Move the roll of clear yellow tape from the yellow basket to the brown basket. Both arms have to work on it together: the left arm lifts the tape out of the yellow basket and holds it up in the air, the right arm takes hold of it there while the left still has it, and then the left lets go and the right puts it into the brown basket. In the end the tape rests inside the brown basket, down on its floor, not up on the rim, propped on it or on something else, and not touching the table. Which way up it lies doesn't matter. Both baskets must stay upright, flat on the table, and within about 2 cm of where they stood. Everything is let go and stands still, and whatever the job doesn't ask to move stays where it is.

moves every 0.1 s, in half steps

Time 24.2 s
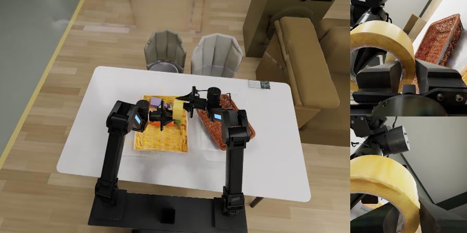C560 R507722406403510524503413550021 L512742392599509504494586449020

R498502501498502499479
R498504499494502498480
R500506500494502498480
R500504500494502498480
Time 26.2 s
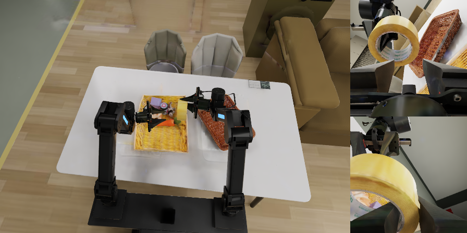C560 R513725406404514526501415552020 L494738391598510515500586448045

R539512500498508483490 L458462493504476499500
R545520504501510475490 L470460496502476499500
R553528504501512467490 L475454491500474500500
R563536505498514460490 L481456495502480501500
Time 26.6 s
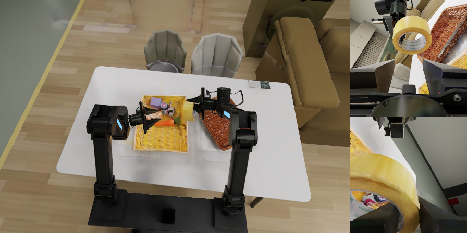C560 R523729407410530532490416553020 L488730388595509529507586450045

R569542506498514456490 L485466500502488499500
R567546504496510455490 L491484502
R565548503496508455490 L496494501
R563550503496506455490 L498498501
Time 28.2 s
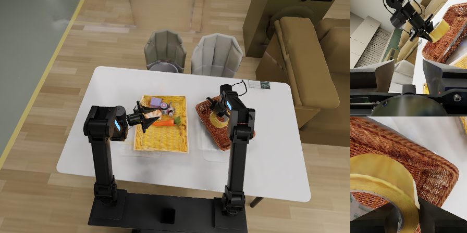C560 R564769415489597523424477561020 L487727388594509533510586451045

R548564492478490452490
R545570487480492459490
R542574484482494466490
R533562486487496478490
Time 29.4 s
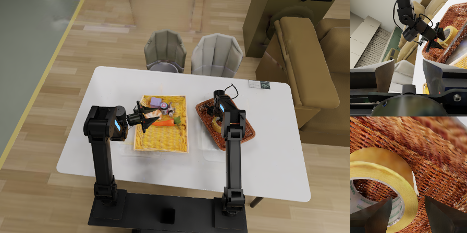C560 R570788416509598515418499557045 L487727388594509533510586451045

R513508483493500494500
R509504488495500495500
R507482489
R502460492
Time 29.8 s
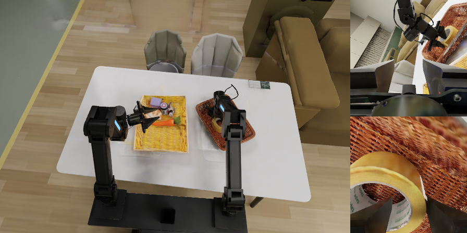C560 R571787413511599512418502557045 L487727388594509533510586451045

R502432501
R501426504
R500436500
R499448498
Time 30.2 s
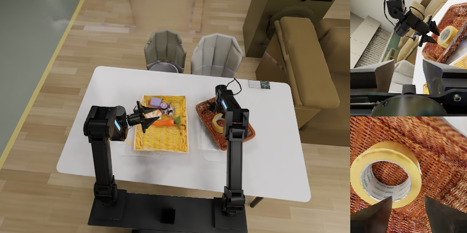C560 R572775414512599513418502557045 L487727388594509533510586451045

R499470498
R498474499
R498472499
R499468502
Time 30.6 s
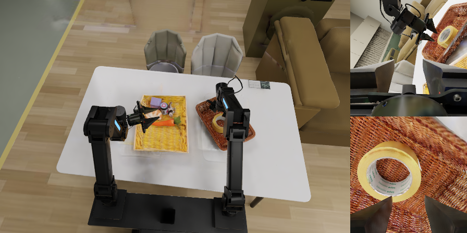C560 R572770414512599512418503557045 L487727388594509533510586451045

R499472504
R499478502
R500480500
R499478502
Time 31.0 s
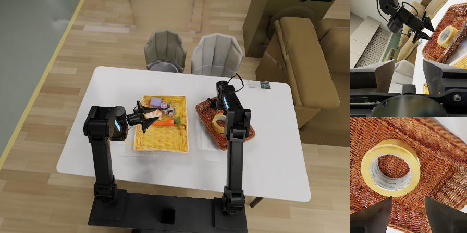C560 R572767414512599512418503557045 L487727388594509533510586451045

R499478502
R499482502
R499488502
R499494502
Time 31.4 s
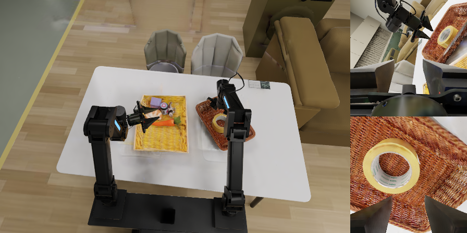C560 R572765414512599512418503557045 L487727388594509533510586451045

R499494502
R499494504
R499496502
R499498502
hold
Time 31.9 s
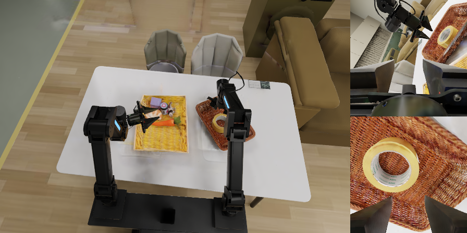C560 R572764414512599512418503557045 L487727388594509533510586451045

hold
hold
hold
hold
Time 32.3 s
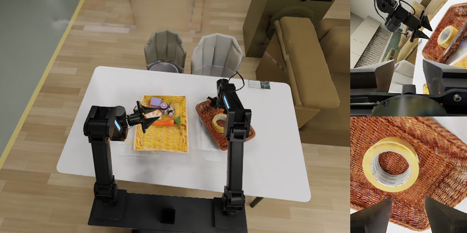C560 R572764414512599513418502557045 L487727388594509533510586451045

hold
hold
hold
hold
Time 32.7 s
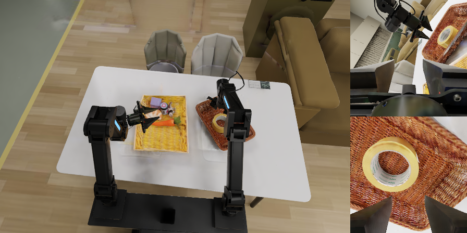C560 R572764414512598513418502557045 L487727388594509533510586451045

hold
hold
hold
hold
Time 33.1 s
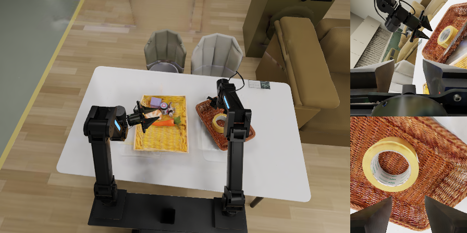C560 R572764414512598513418502557045 L487727388594509533510586451045

done
